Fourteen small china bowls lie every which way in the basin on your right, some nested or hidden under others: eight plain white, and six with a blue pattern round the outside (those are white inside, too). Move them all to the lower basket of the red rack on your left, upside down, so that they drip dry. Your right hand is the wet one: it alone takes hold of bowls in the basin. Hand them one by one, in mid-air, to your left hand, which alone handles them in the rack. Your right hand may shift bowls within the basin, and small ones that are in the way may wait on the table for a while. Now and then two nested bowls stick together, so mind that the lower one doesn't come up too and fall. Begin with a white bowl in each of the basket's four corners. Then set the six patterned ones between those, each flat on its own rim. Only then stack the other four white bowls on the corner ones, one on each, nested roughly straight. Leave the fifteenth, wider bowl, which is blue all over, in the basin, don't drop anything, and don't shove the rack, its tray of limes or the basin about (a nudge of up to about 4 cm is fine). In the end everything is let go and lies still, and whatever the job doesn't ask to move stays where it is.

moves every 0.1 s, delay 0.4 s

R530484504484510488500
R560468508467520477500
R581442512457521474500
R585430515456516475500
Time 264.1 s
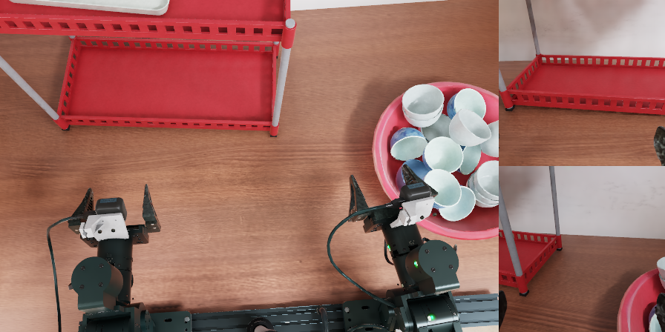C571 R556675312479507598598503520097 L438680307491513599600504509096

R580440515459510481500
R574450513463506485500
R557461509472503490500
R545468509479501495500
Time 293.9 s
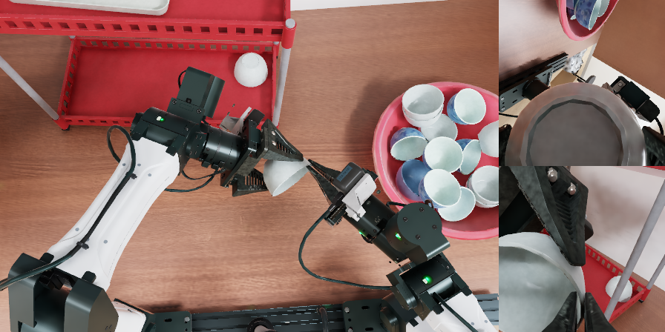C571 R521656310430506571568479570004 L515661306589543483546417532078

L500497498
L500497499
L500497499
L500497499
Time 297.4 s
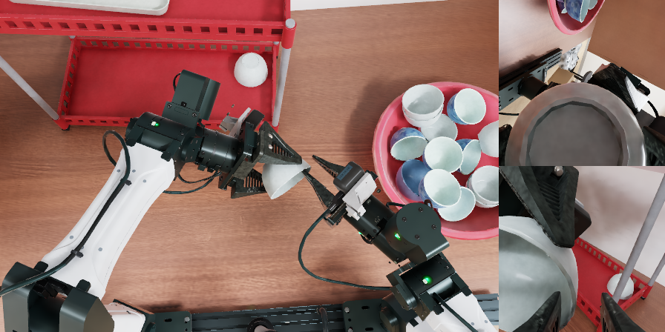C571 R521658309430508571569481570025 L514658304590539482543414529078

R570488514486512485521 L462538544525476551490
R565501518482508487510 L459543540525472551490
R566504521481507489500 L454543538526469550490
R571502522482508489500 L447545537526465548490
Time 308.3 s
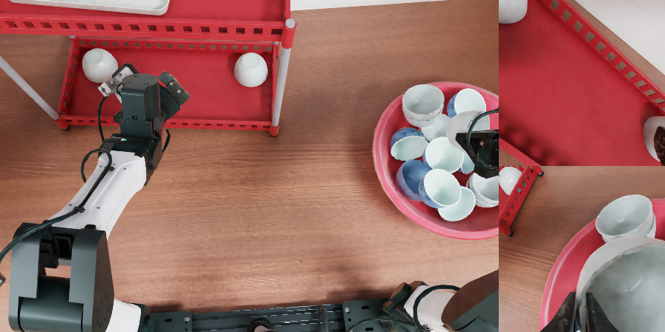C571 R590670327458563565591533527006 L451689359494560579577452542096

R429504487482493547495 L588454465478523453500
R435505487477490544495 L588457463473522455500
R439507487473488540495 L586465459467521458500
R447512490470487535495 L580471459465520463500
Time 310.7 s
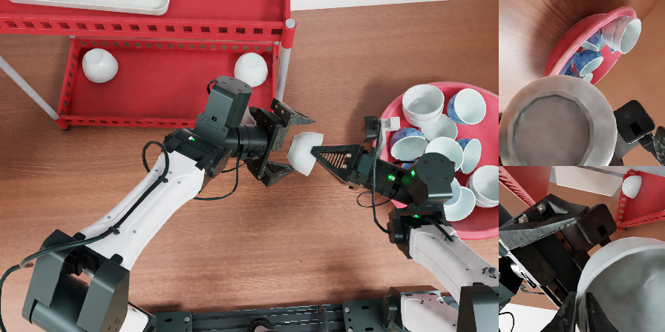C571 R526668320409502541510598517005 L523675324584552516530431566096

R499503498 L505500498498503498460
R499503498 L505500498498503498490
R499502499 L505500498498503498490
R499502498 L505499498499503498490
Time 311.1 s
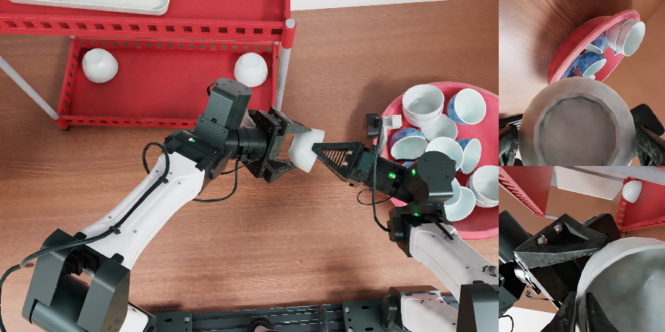C571 R526667321409502542510598518005 L523676324583553516530433567072

R499500498 L505498498499503498490
R499500498 L504497499500502498490
R499500498 L504496499
R499499498 L504496498
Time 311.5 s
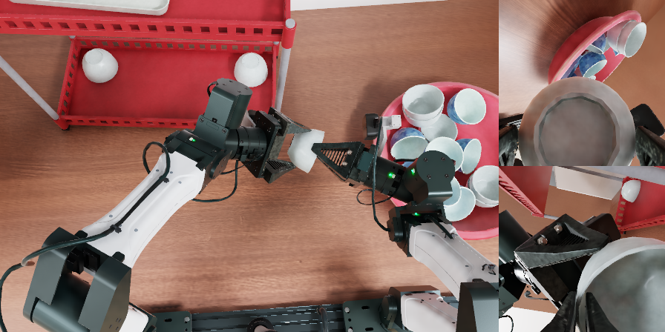C571 R526668321409502542510598517005 L523677324583553515530433568072

R499499498 L504496498
R499499498501499500522 L504496498
R499499498501499500522 L504496498
R500499499501500500515 L503496499
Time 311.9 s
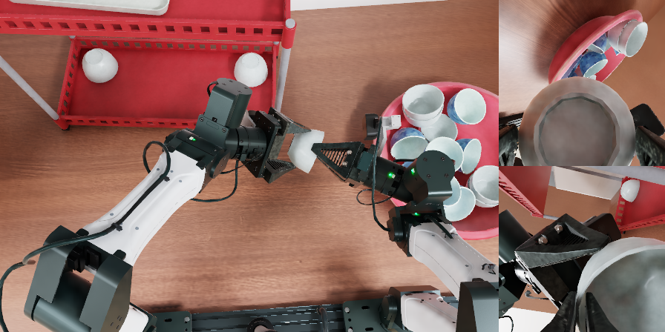C571 R526668321410502542510598516005 L523677324583553514530434568072

R503500503 L499497504
R504500504501504500500 L497498506
R504500504500503500500 L497498506
R519499502503507498500 L488486510508499501490
R533497501505510496500 L479473514515500501490
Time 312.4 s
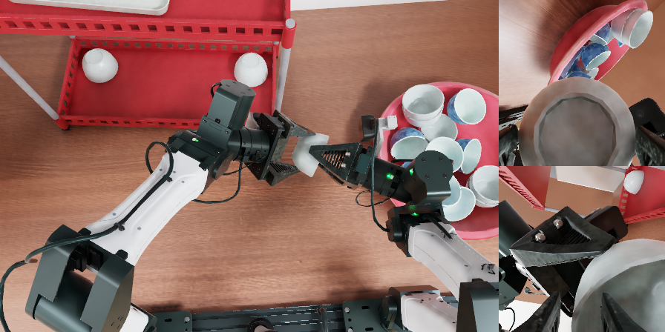C571 R525668320408502539509598517026 L524677322585552511532434568072

R544494511508519487500 L469456514533501509490
R545492521509525479500 L463439511549502516490
R542488528514525468520 L468426503560505522490
R542485534516524459520 L472425500563507525490
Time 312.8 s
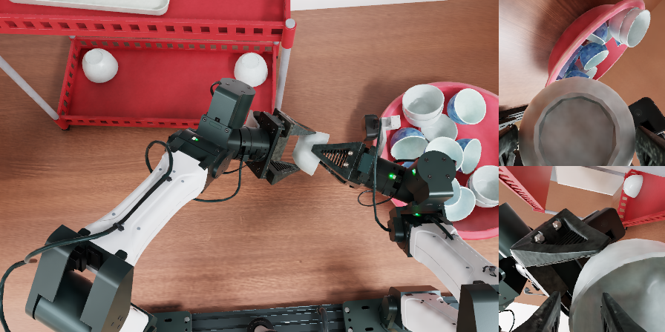C571 R528667321409502542511598517026 L524676323585551512532433567072

R540495535511518451510 L470444504557505529490
R539502536506513445500 L470462508551503531490
R540504537502505440500 L462504525538500531490
R540508536497499438500 L456538538528498530490
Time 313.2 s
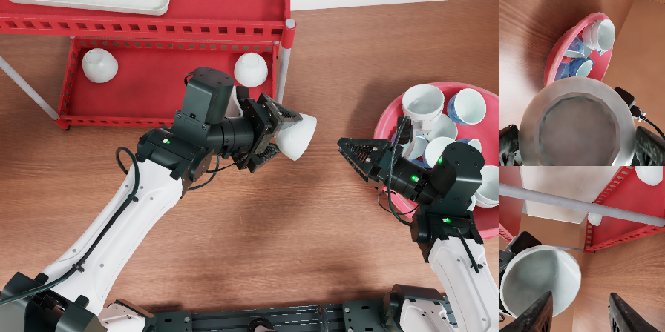C571 R540669324423522560531595506040 L515659325579553531542416535072

R542507535494493439500 L454571547518499528490
R542506533492489441500 L454600550508499528490
R541505530489483444500 L459604546504501528490
R539504528486480446500 L462592540505503527490
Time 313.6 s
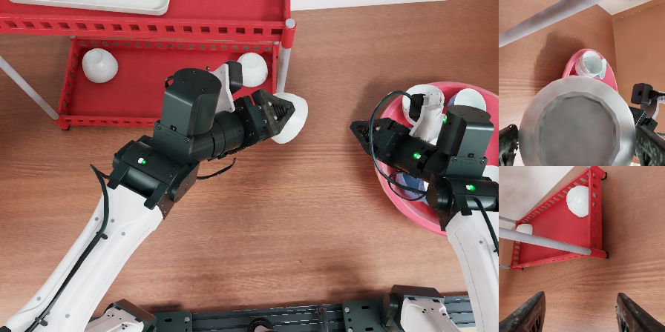C571 R548670331445553564568573497045 L509648327570550550560420495072

R537503526483476449500 L474567543509505530490
R536503525481474451500 L483552548510506535490
R535502524478471454500 L502540544509510540490
R534502523476470457500 L514528538508513543490
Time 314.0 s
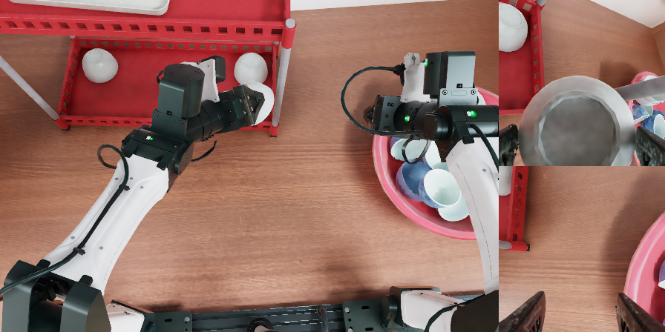C571 R558673340478585548597526500045 L497670345558556560576437485072

R531501521478471463500 L516525525505512538490
R527500518479474468500 L508527519503509533490
R520504511481479477500 L493521512502503523490
R514510507483484483500 L487512508503500516490
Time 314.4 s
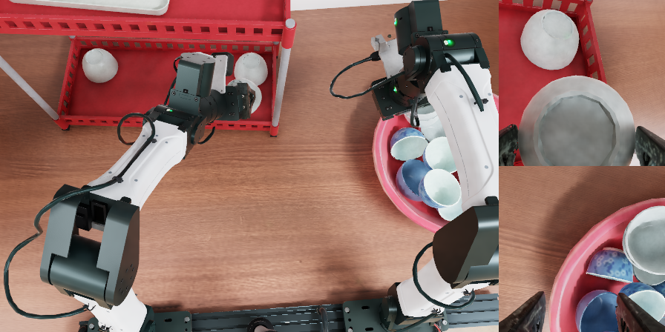C571 R566675346511597523595483526045 L492691360543568559590462478072

R509509503489490489500 L488503504503499510490
R505504502494494493500 L491500502502499507490
R503500501497497496500 L493500501501500506490
R502499501498498497500 L494500501501500505490
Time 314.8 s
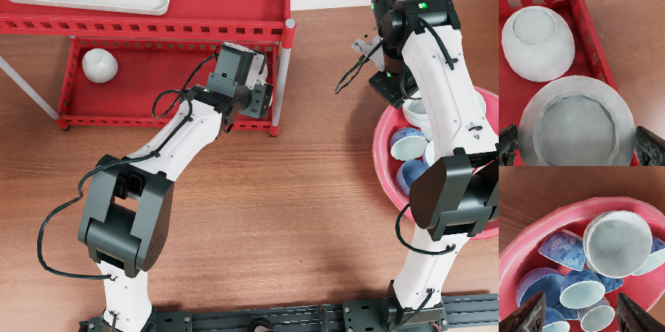C571 R574678352537593505574467558045 L499700366529578555593491465071

R502501501498499497500 L495500501501500504490
R502501501498499497500 L497500500
R501502501
hold
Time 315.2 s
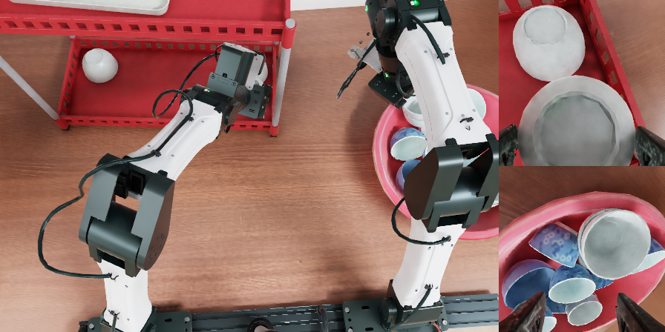C571 R575679352542591502569467564045 L498700367525579556594495465071

hold
hold
hold
hold
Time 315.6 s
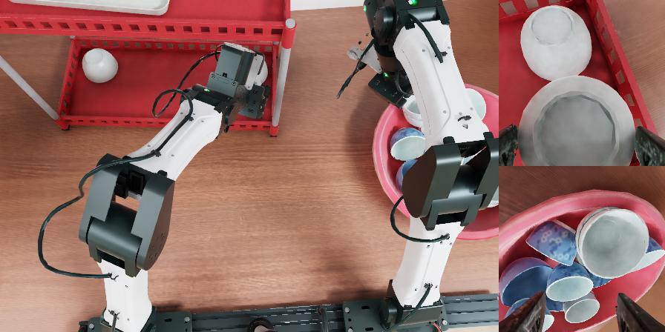C571 R575679352544590501568466565045 L497700367523579557594499465071

hold
R513526498495504498500 L499517495499500500490
R527552496490509496500 L497535491497500501490
R527554493490507496500 L496543489496500501490
R526543491492505498500 L495551486494500503490
R519521492498502499500 L497537492496500502490
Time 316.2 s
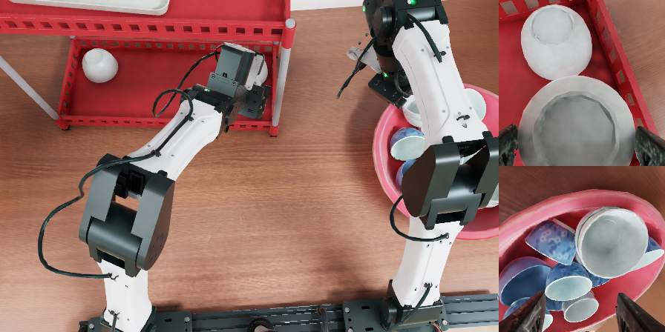C571 R575679352544590501567466566045 L497700367523579557594499465071

R516512494502501500500 L500521498499500501490
R510509497502500500500 L499512499
R505503500502499500500 L498511498
R503496502503499500500 L498512496
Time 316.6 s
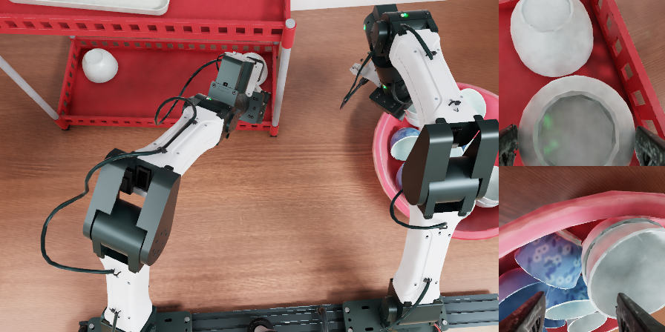C571 R581695352547588491569470565045 L497708367523578558594499465071

R503496499 L498512496
R504496498 L498512496
R504496498 L498512496
R504496497 L497512496
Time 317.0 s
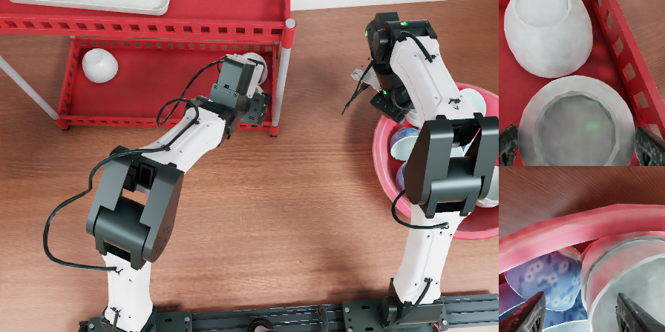C571 R583699352547588491569470566045 L497709368523578559594499465071

R504496497 L497510495
R503495497 L498507496
R503493498 L499504498
R503493500
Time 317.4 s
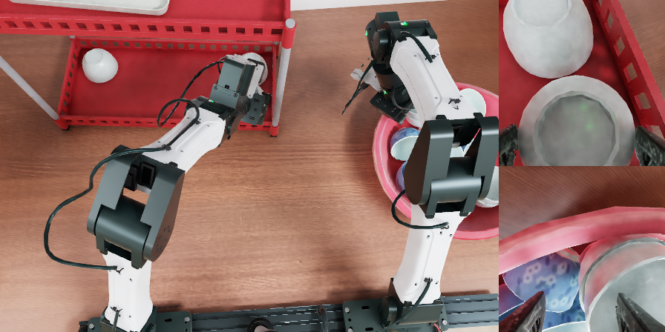C571 R583699353547588492568469566045 L497709368523578559594499465071

R502495500
hold
hold
hold
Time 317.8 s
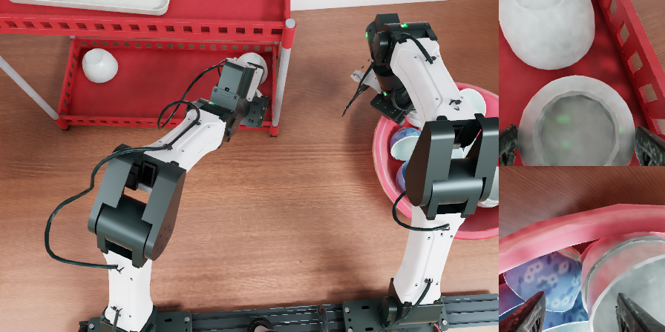C571 R583700352547588492568469566045 L497711367522579558594499465071

R500501500500500500460 L500500499499500500514
R500501500500500500460 L500500499499500500512
R500501500500500500477 L500500500500500499510
R499501499500500500495
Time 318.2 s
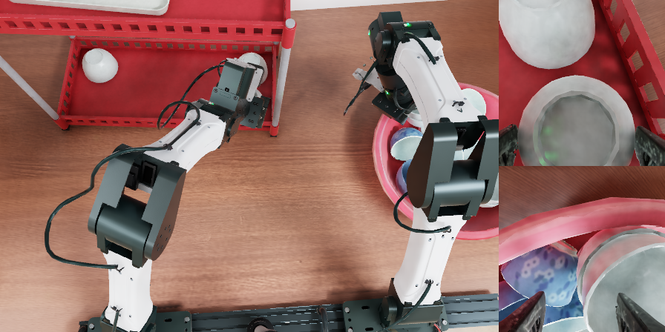C571 R583698352547588493568468566045 L497712367522579558594499465071

R499501499500500500495
R499501499500500500495
R499483502501500500495 L497485496
R499465506503500500495 L495469493501500499500
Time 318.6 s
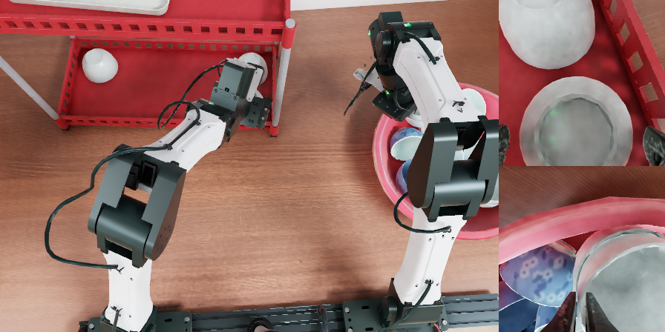C571 R584698352547588494568468566006 L497711367522579558594499465083

R499469506503500500495 L488463489
R499481508504500500495 L485456490505499496500
R500494500500500500495 L484459490505500496500
R500496500 L486472494503500497500
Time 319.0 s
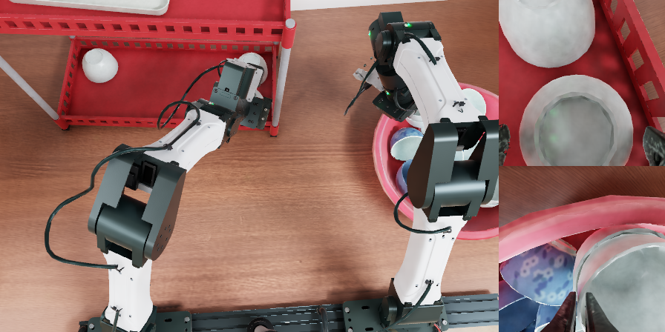C571 R584697351547588493568469566005 L496712366522580556594499465083

R500496502 L488483492
R500496502 L491488489
R500495502 L492487488501501499500
R500495502 L494482492503500499500
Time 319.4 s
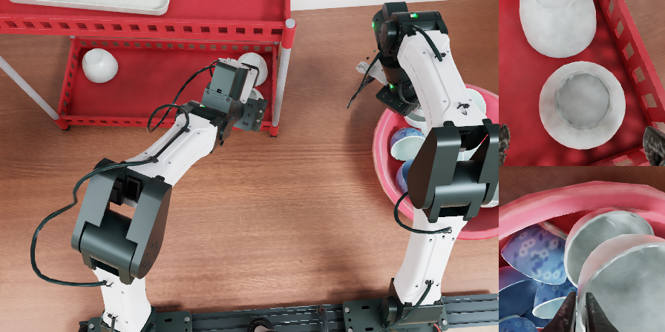C571 R584692352547588494568468566005 L494705362522579557594499465083

R500496502 L494480495504500498500
R500496504 L494481494504500499500
R500496503 L494482495504500499500
R500498502 L495482496504500499500
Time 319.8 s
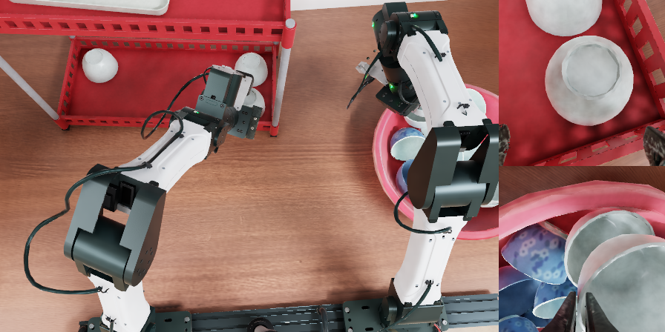C571 R584692352547588493568468566005 L491706358522581555594499465083

L496481499504500499500
L497481502504500498500
L497482503504500498500
L497482503504500498500
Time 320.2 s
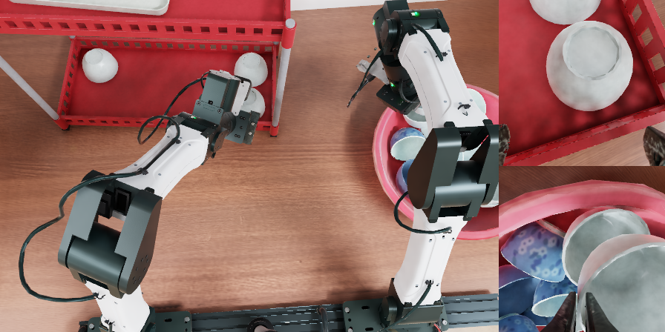C571 R584691352547588494568468565005 L490706355521581554594499465083

L497482503504500498500
L497482503504500498500
L498484502504500498500
L498491501
L500498500
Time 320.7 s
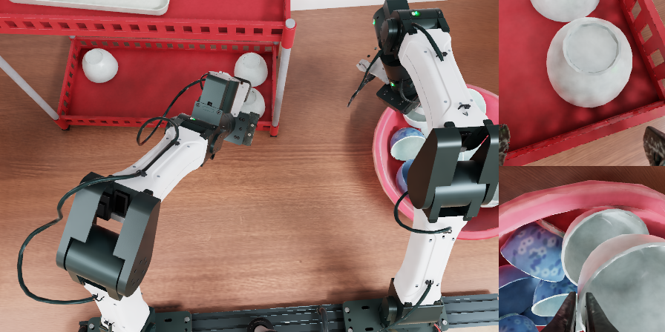C571 R584691353547588494568468565005 L489706354521581554593499464083

hold
hold
hold
R489479487510507512495 L504489492495492480500
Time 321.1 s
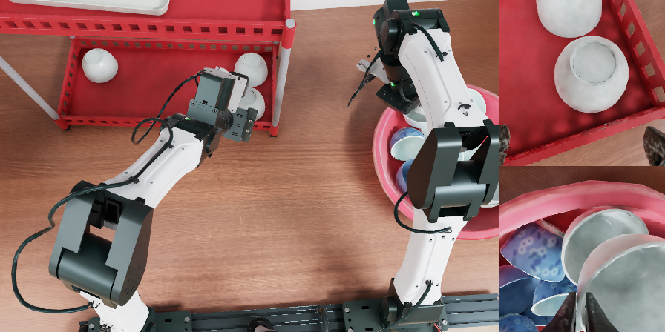C571 R584691353547588494568468565005 L489701355522579558594499465083

R478458474519515523495 L507476484491484460500
R465441466533520536495 L511461476485478444514
R454433467544522543495 L518452472480478435514
R441459470541517546495 L528454466474484433507
R431489472533512547495 L534460461469489433500
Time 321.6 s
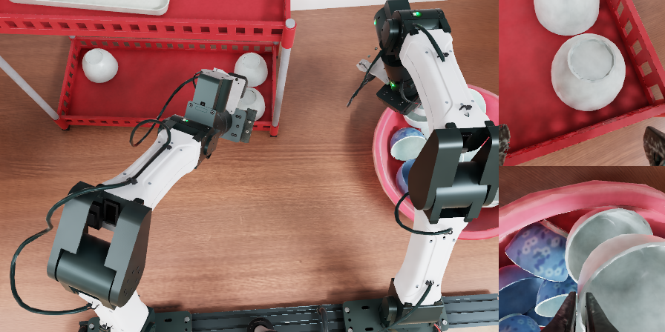C571 R582689351543590495572470563005 L489701354527578557594491467083

R423513472523504550495 L549466454465498438500
R417520469518498552495 L559469448462505442500
R415514467516492553495 L558473449460510450500
R417506464515489554495 L555477449458514456500
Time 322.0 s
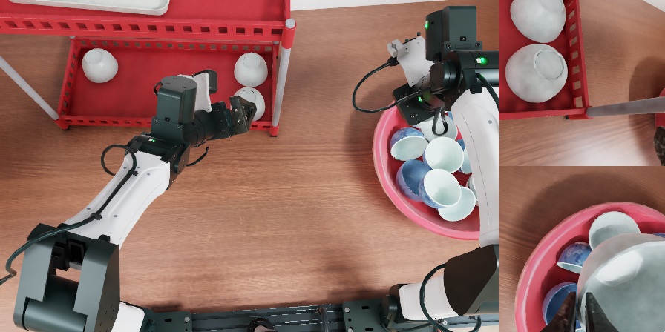C571 R574668343515593533589473536005 L491687349554561559580442487096

R421505462510483553495 L538488463464511470500
R424508458505478551495 L525500475469509482500
R433510460500475543495 L513510488479505492500
R441512460495474535495 L507513496487502498500
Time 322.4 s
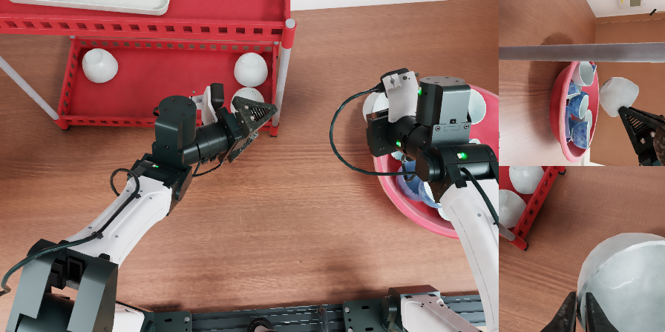C571 R553670337476574563595505530005 L506675337583531547532406506096

R458504473497479525495 L506515498491501500500
R471501485499484517495 L506515498493501501500
R483504489497490510495 L507512503495500501500
R488509488495493505495 L509509508496499501500
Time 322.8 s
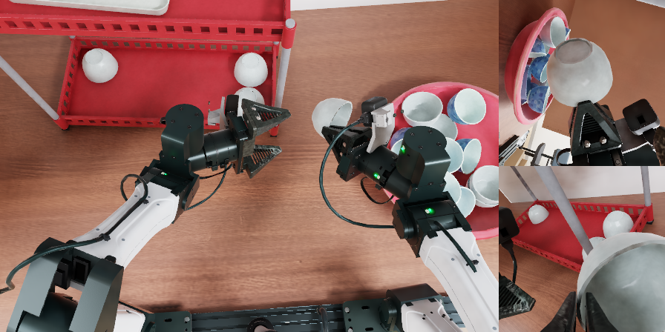C571 R532669331437535569577539550005 L514669328593519533509404528096

R491511488495494503496 L517508512497498501500
R493510489496495502495 L523504516498498500500
R493510490497495501495 L529502518
R493510490497495501495 L531502519
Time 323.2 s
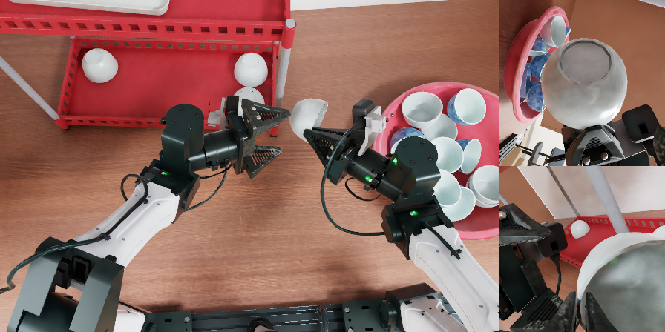C571 R523665328422517561559551562005 L514669328593519532509405530096

R494507492498496501496 L527504516498497500500
R497504495499497500496 L522504514498497500500
R499502498 L510504509499498500500
L501504505500499500500
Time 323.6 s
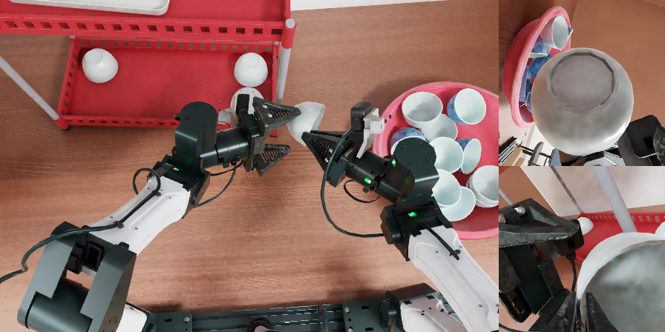C571 R522667327421517559558553562005 L520671330593519532509405530096

L500504504
L502505502
L502505502499500501460
L502505502499500501460
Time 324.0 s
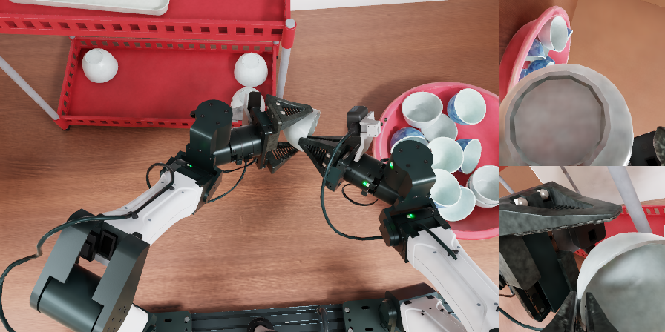C571 R521668325419517556555554563005 L524672332593519532509405530096

R501503500 L503501503500500500460
R501503500 L503501503500500500460
R501503500 L503501503500500500460
L503500504
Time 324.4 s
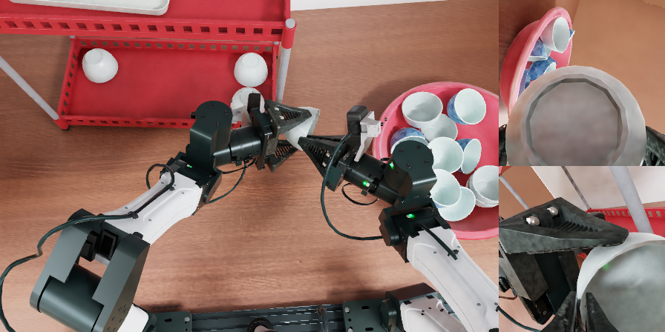C571 R521667325419516556555554564005 L524673332592520532510405531079

L503499504
L502497504
L501497504
L501496504
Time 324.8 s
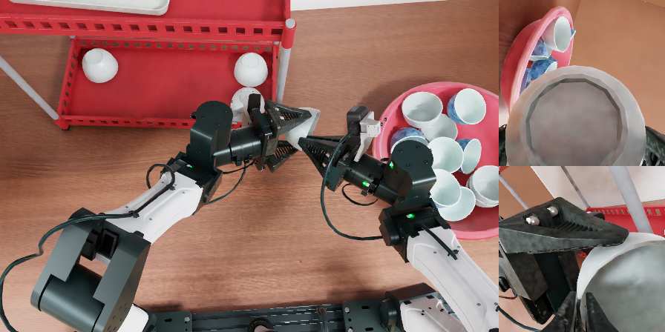C571 R521668325419517556555554564005 L524673331593521532510406532079

L501496503
L500496503
L500496503
L500496503
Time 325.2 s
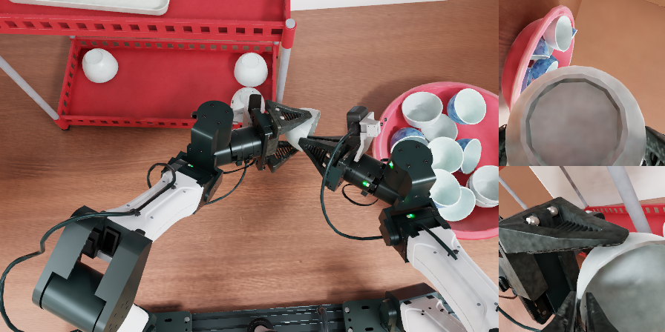C571 R521668325419518556555555563005 L524674332593521531510406533079

L500497502
L500497502
L500497502
L499497502
L499498502
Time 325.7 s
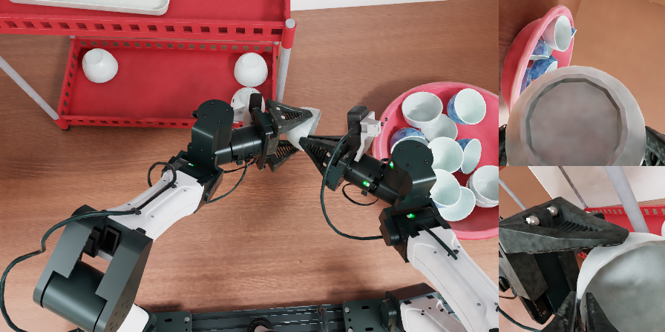C571 R521668325419517557556554563005 L525674332593520531510406532079

L500498501
L500498501
L499498502
L499498502
hold
R498500499499499501522
R498500499499499501522
R499500499499500501515
L500506493498503500490
L500506492498503500490
L500506492497503500490
R519499497499505498500 L486517490497502502490
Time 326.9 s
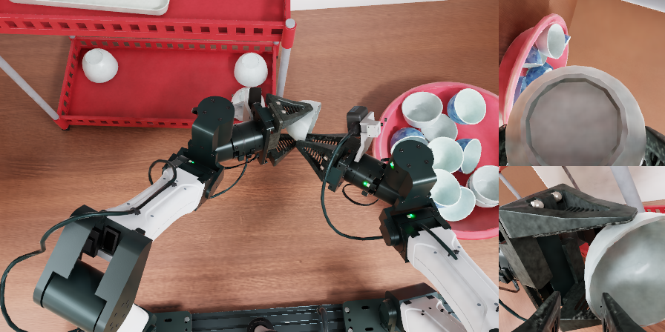C571 R521667325418517555555554564026 L525671334592519535509405529079

R538496493500509496500 L472527488497502504490
R567491496495522492500 L450542480497498509490
R586487501492532488500 L437547472500496512490
R592488503487536485510 L436551465500495514490
R593485506486537482510 L439554465501495515490
R593496506480534482505 L449545475504497512490
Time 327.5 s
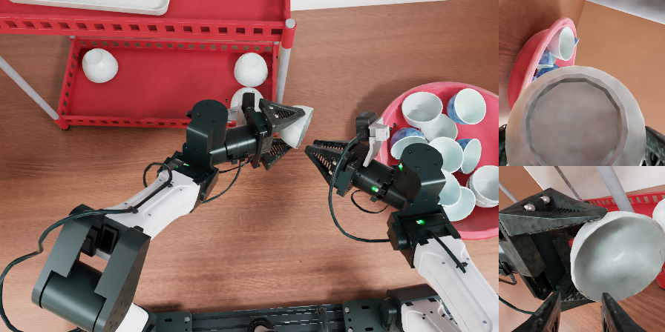C571 R525670323421522557558557558026 L522675334591522534511406532079

R596504506476532482500 L456533485508498510490
R597509506472530483500 L469506515520497507490
R598510503470527484500 L480488538529497505490
R595507501470524486500 L484471558534495504490
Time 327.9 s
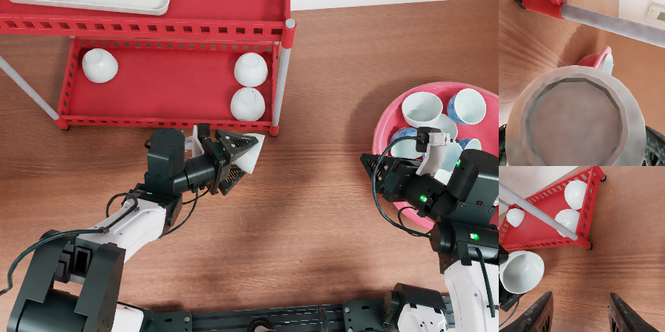C571 R556673318451552570579561510035 L497694326582537544521409536079

R592505500471521487500 L483460571536491505490
R579505499476516489500 L466470564528486512490
R568504497479513491500 L449490550516481518490
R541504497486508495500 L428511532503476528490
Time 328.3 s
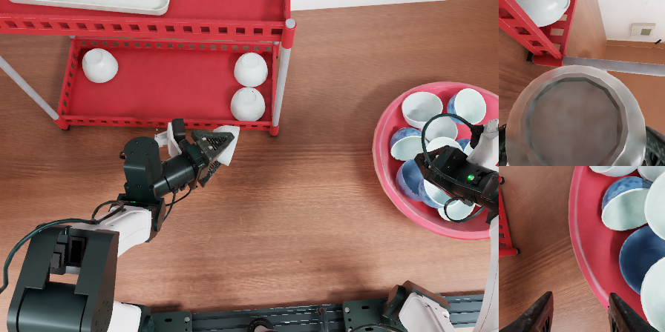C571 R583680318476581554579548462035 L487692334577527558525404512079

R520506500492505498500 L417516522497474535490
R510502500496503498500 L412507518497477541490
R510498500499503498500 L412494522499482544490
R511496500500503497500 L412500524494487546490
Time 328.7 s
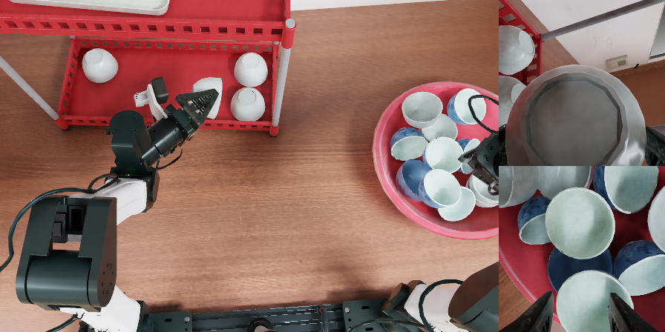C571 R604683318486594531572531438035 L476684354565518574536407491079

R511495501500503497500 L412512522487490546490
R510496501500503497500 L411518521482495545490
R510495501500502497500 L410525520476497543490
R508496501500502497500 L421524515476500537490
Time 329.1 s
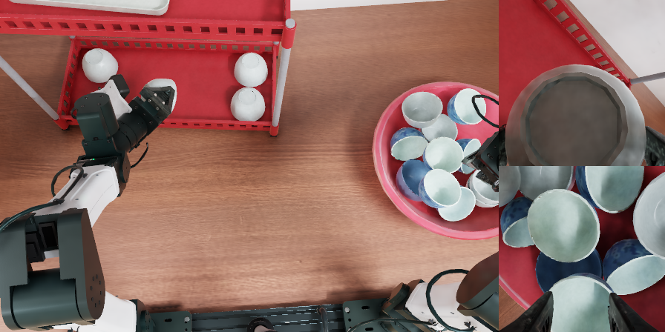C571 R605686317486595526571528436035 L449692359534549580567427517079

R507497501 L431517514479503532490
R505499499 L452512512483504524490
R503499499 L467511512486503518490
L482511507490502511490
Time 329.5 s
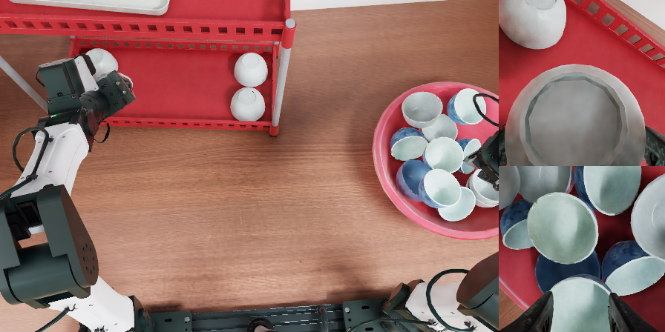C571 R606685318487596527571528435035 L422697365503574567588466534079

L490510503494501506490
L495509499496501503490
L498509499497500502490
L499509499497500501490
